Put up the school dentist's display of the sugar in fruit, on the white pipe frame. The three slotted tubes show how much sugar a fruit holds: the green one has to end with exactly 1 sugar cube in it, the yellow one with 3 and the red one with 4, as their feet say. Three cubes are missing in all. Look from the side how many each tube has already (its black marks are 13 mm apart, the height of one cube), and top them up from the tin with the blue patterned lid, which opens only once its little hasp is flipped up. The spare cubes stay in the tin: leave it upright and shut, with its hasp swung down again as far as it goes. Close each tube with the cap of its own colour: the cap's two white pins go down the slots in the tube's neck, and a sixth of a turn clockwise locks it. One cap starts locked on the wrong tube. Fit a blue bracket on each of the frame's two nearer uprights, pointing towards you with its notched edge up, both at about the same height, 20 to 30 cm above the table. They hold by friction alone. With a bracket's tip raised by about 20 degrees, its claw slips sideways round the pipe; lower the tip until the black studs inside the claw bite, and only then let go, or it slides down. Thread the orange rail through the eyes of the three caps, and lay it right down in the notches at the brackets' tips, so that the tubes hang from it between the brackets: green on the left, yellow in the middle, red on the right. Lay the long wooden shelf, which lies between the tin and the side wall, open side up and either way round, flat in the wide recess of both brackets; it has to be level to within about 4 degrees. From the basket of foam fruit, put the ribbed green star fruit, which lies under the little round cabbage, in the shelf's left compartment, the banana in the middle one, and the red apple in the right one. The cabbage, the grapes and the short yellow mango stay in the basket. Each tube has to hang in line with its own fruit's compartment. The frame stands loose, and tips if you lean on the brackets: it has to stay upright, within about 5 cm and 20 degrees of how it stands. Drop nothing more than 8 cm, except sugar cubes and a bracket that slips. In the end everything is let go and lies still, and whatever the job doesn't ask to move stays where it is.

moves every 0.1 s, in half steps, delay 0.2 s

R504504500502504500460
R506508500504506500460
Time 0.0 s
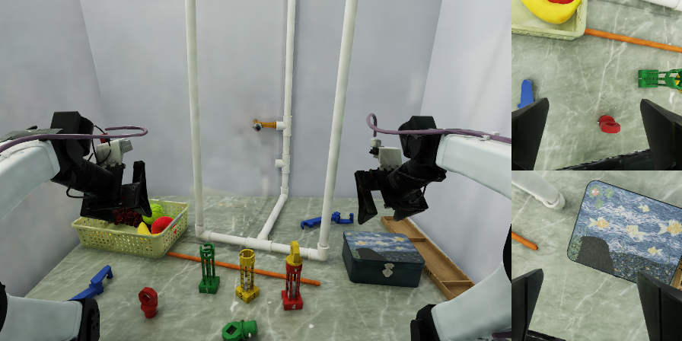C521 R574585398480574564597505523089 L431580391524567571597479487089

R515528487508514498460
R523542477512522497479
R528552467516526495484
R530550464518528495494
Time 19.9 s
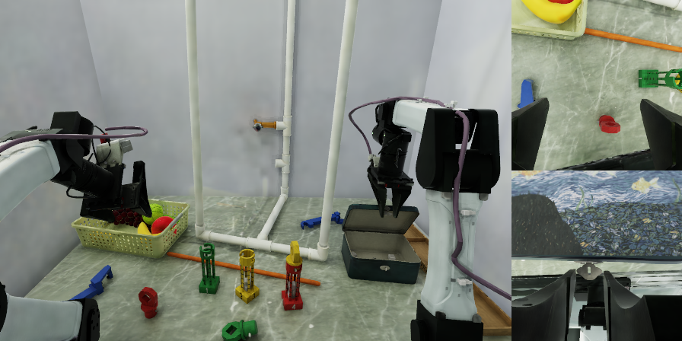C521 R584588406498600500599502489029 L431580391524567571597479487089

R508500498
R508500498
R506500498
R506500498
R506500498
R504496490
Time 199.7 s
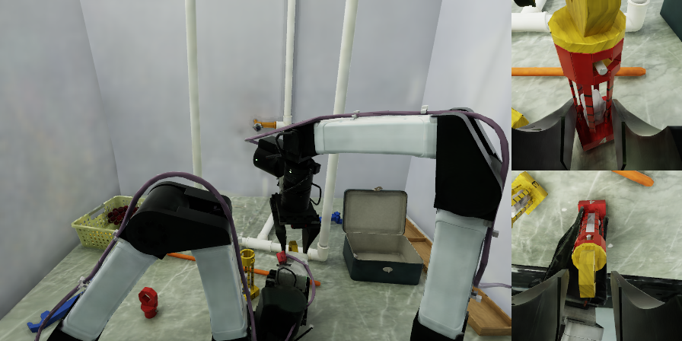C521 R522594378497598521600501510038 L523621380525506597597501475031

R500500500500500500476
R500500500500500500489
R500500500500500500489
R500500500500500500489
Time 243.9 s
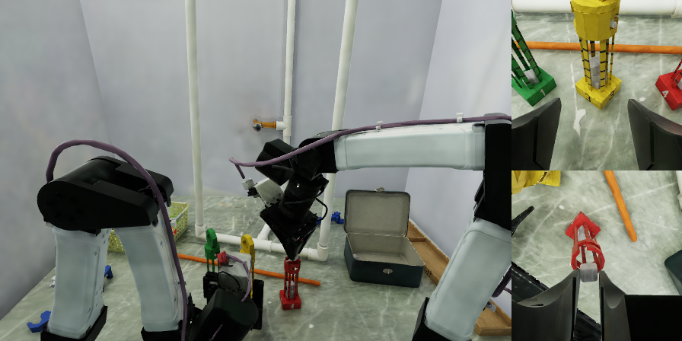C521 R521595378480592534565487574015 L494619375519510598598501481064

R500500500500500500519
R500500500500500500518
hold
hold
hold
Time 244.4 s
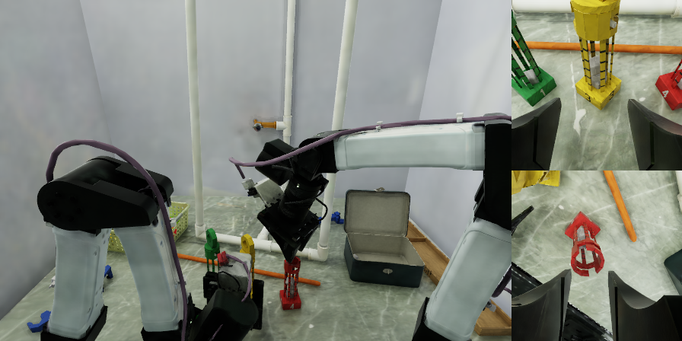C521 R521595378480592534565486574034 L494619375519510598598501481064

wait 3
R502500500
R502500498
R506494496498500498500
R510486494498500496500
R512464495498502498500
R512440497500504500500
R526428509506510510500
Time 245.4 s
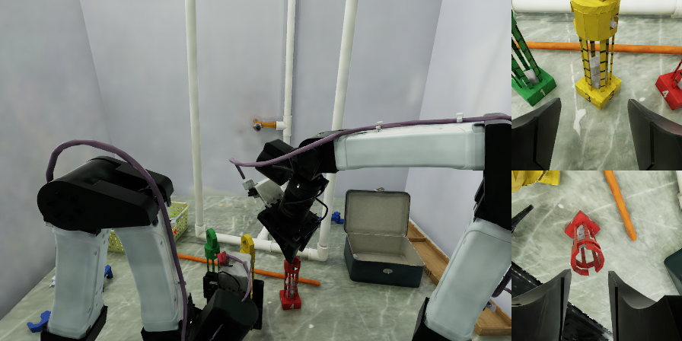C521 R522595377481592533565486575034 L494619375519510598598501481064

R547434516513514515500
R579456516515516517500
R597468517517516519500
R591482518515512517500
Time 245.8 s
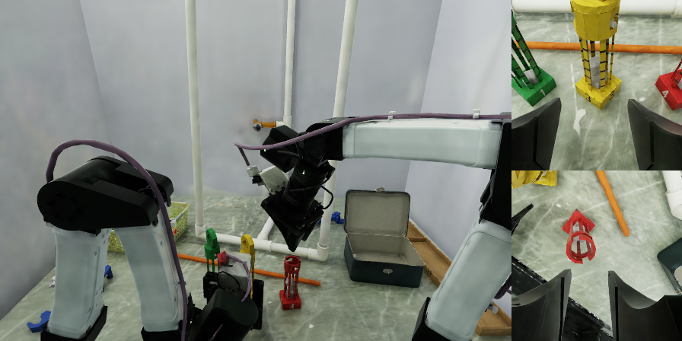C521 R526587379478590539570487570034 L494619375519510598598501481064

R577490522515510517500
R569494529513508519500
R567496529513508519500
R568490533515510521500
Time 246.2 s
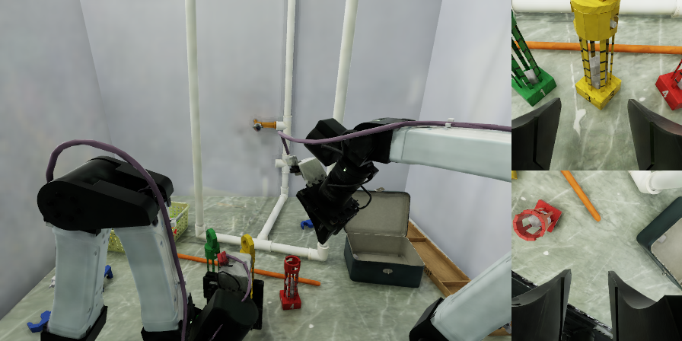C521 R541586381478586546578487561034 L494619375519510598598501481064

R564486537515510521500
R564486539515510521500
R564488543515512519500
R562488543515512519500
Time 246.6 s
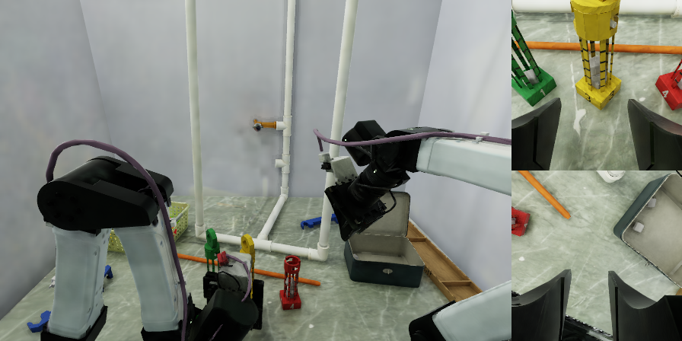C521 R557587387480581554588491547034 L494619375519510598598501481064

R560486545515512517500
R536484534513504515500
R536486538511504511500
R542490542507506512500
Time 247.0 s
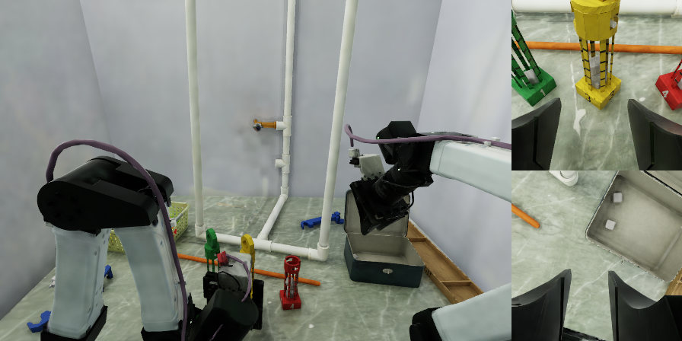C521 R570587392483578560594495533034 L494619375519510598598501481064

R559492551507514512500
R546484544508510510500
R545472550510508507500
R547464556510508506500
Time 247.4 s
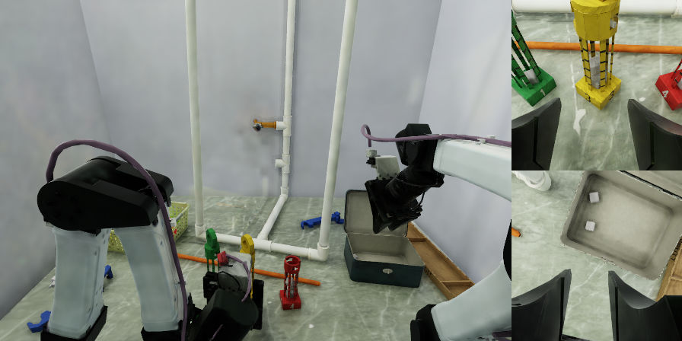C521 R579591396487580559598499522034 L494619375519510598598501481064

R563466565508514506500
R551472552508510504500
R548476550506508502500
R551474554504508500500
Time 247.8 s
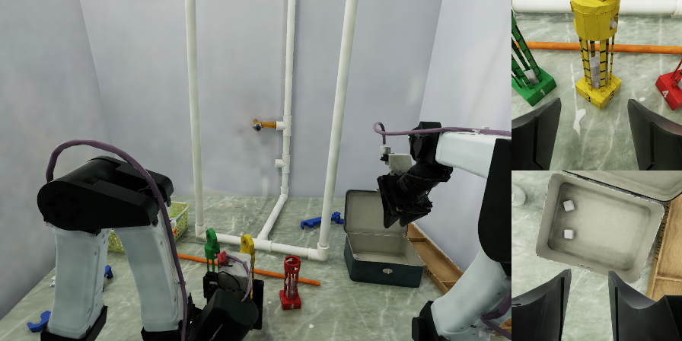C521 R587590401491581558599501514034 L494619375519510598598501481064

R567474565502514500500
R573480566498516498500
R567484559498516498500
R558484549498514496500
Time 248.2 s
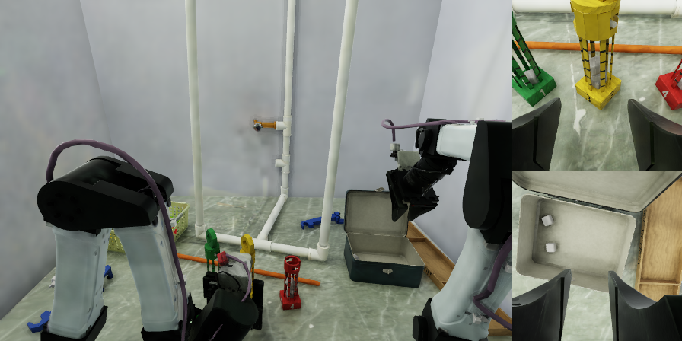C521 R597590410496583556600502505034 L494619375519510598598501481064

R546484536498512498500
R537486528498512498500
R531486524498510500500
R525488523500510500500
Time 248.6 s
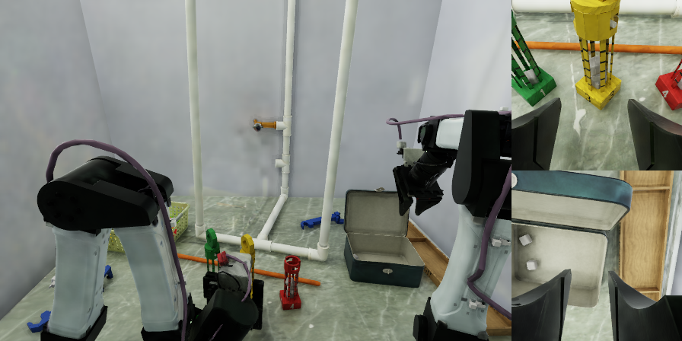C521 R604590417501584554600499499034 L494619375519510598598501481064

R523488519500508502500
R521488517502508502500
R521486517502508502500
R517484513504506502500
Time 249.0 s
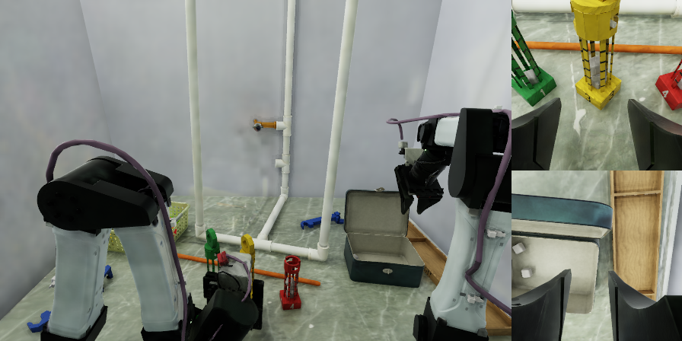C521 R607591420503585552600499496034 L494619375519510598598501481064

R513486515504506502500
R511488515504506502500
R511486515504506502500
R509484514504504502500
